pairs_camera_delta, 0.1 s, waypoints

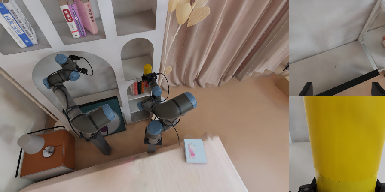R 28 -214 1392, -24 -61 75, 97 -21 14, 70. L -560 -207 1277, 3 13 99, 100 6 -4, 88. Camera 2142, 0 -57 -82

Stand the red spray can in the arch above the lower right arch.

R: position x=-67 y=-29 z=-66 rotation rx=+0.1 ry=-8.4 rz=-11.3 grip=-41
